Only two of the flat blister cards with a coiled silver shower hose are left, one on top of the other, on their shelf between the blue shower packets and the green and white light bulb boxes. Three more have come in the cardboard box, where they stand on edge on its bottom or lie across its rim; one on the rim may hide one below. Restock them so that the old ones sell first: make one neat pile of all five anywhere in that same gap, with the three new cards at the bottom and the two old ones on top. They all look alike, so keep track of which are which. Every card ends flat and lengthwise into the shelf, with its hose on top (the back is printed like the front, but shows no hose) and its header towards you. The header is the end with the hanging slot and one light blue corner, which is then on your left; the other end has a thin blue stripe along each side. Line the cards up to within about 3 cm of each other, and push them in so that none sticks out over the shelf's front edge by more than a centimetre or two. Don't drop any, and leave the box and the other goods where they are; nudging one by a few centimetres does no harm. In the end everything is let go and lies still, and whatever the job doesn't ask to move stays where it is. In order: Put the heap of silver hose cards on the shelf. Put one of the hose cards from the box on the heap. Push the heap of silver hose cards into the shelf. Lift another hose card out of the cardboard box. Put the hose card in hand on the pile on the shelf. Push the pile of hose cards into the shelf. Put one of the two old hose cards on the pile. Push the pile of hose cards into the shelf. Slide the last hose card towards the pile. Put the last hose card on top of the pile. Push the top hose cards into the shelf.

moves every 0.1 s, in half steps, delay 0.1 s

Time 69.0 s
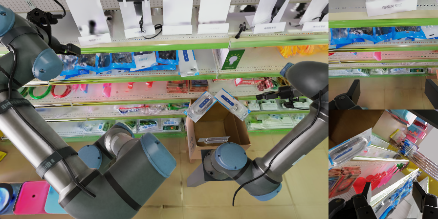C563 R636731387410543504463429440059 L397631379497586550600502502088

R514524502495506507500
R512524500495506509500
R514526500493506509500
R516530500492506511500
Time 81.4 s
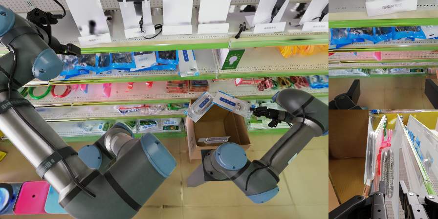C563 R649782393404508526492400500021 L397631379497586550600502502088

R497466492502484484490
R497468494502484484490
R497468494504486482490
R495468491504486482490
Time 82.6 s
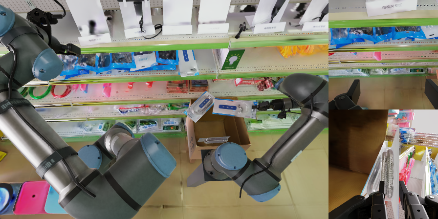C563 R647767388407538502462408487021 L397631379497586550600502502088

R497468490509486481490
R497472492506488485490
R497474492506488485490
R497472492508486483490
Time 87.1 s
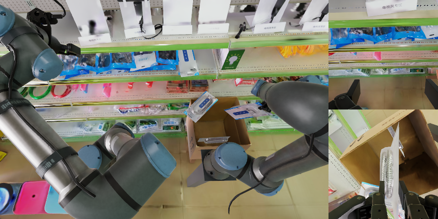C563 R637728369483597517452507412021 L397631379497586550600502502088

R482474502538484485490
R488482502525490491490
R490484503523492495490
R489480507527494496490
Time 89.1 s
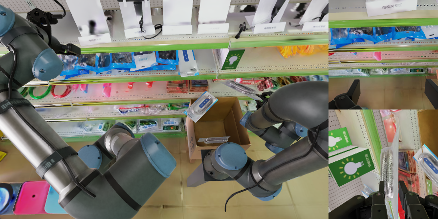C563 R622706374483555582480579443021 L397631379497586550600502502088

R475484505518492498490
R473486506518492498490
R471486508518490498490
R471488506518490498490
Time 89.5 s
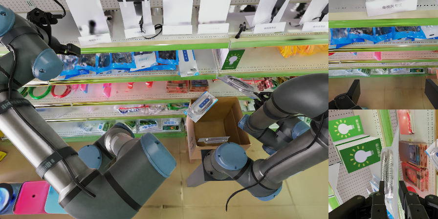C563 R617702375479544587483586452021 L397631379497586550600502502088

R479492503512494498490
R479498507508494497490
R476502511508494497490
R472506514510492497490
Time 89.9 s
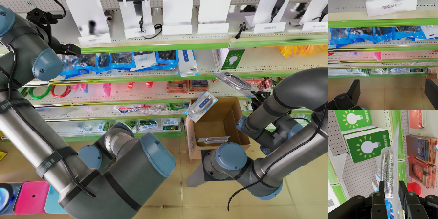C563 R614701376476538590486590458021 L397631379497586550600502502088

R470506514510494497490
R470504514510494497490
R472504514510494497490
R478504511508494499490
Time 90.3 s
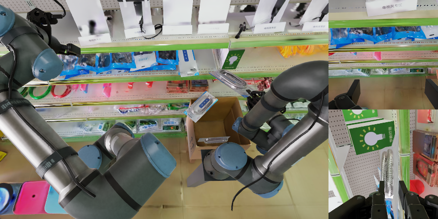C563 R608701379473531591491593465021 L397631379497586550600502502088

R480506515506496499490
R479508519504498497490
R477510523504498497490
R477510521504498497490
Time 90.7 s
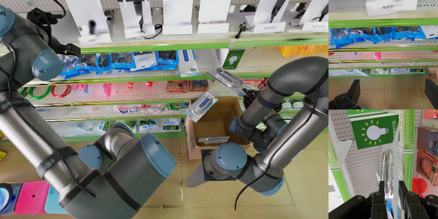C563 R604702382471528592493595469021 L397631379497586550600502502088

R477510521504498499490
R479512521504500499490
R479512523506500499490
R479512521506500497490
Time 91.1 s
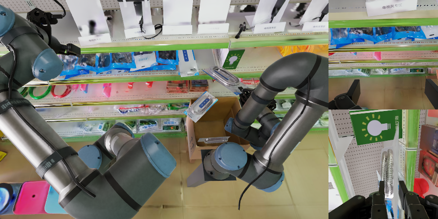C563 R600703385471526592494596471021 L397631379497586550600502502088

R486508514
R486506514
R485506520502502500490
R480508526504502499490
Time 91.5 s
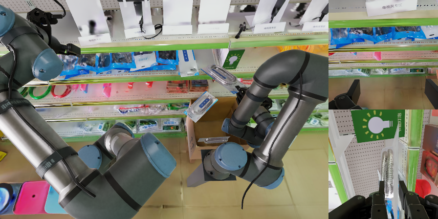C563 R596705389471524593496597474021 L397631379497586550600502502088

R482508526
R480508526504502499490
R480508526504504499490
R480510526504504499490
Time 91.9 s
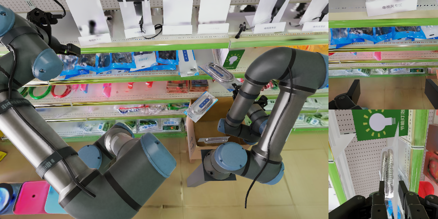C563 R593706393473521594496597477021 L397631379497586550600502502088

R482508526504502499490
R488506517
R488504517504504501490
R487504520504506501490
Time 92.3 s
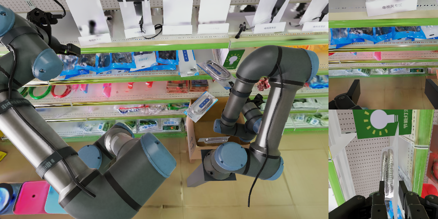C563 R590707397474519595497598480021 L397631379497586550600502502088

R480506526504506501490
R482506526504506501490
R480506526504506501490
R482506528506506501490
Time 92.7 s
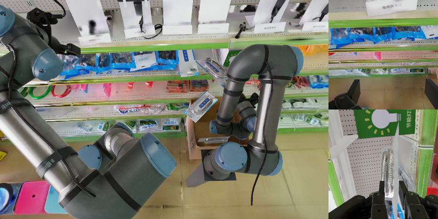C563 R587707402478516596495598482021 L397631379497586550600502502088

R482506526506506501490
R482506526506506501490
R488504517
R488504517502504500490
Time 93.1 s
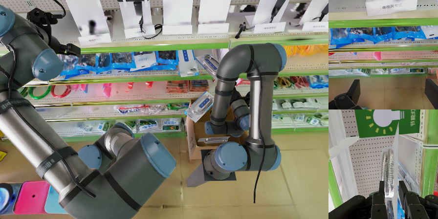C563 R583708406482513597494599486021 L397631379497586550600502502088

R487506520504506501490
R482506528506508503490
R482508526506510503490
R482506526506510501490
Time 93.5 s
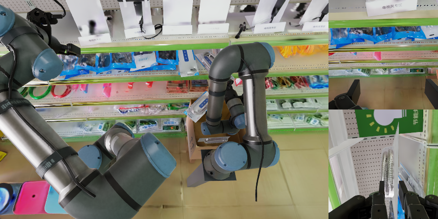C563 R581709410485510598493599489021 L397631379497586550600502502088

R480508526506510501490
R482506526506510501490
R483506522504508501490
R485508522504510501490
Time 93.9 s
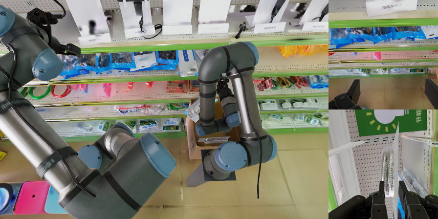C563 R577710415492506599492599493021 L397631379497586550600502502088

R485510524504512499490
R482512526504514499490
R484512526504514499490
R485514524504514499490
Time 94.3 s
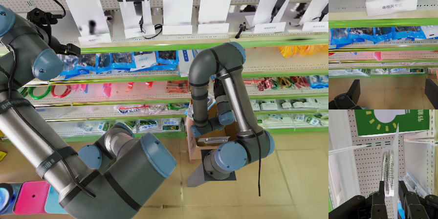C563 R574711420500503600492600497021 L397631379497586550600502502088

R485514524502514498490
R490510515502508498490
R490510517501510496490
R489514519501514494490
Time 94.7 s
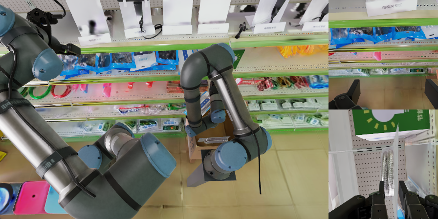C563 R572713423507502600492600499021 L397631379497586550600502502088

R487518524499518492490
R489518525501518494490
R489516523501514494490
R492522517501510496490
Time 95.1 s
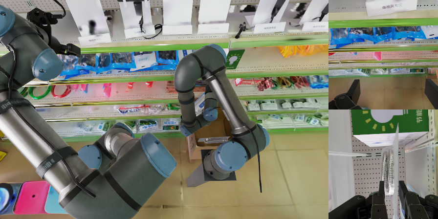C563 R570715427516501599496600500021 L397631379497586550600502502088

R496526514499508496490
R496530512499506496490
R497526510499504496490
R497524508498504498490
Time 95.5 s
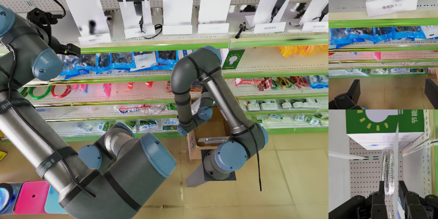C563 R569719430522500597499600500021 L397631379497586550600502502088

R499520508
R499518508500504498490
R499518506
R499518504
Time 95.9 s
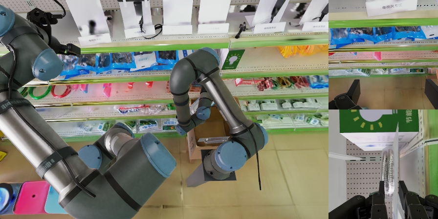C563 R568722431524500597499600500021 L397631379497586550600502502088

R500518502
R502514502
R502514502
R502512502
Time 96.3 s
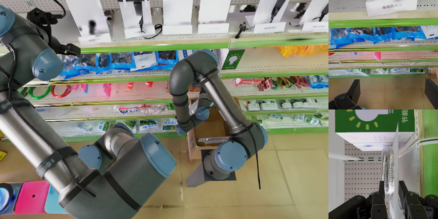C563 R568725432525500597500600500021 L397631379497586550600502502088

R500512502
R500510502
R500510502
R502510502
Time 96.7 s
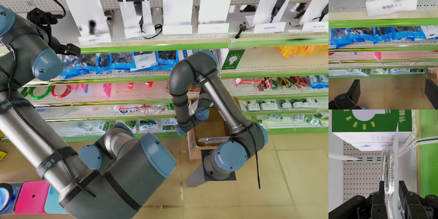C563 R568727432525500597500600500021 L397631379497586550600502502088

R502510502
R502508500
R500508500
R500508500
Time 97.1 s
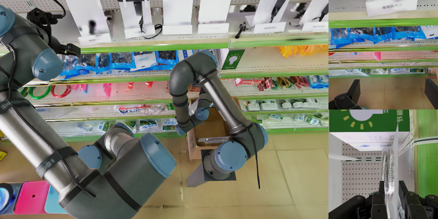C563 R568728433525500597500600500021 L397631379497586550600502502088

R500508502
R500508502
R500508502
R502510500
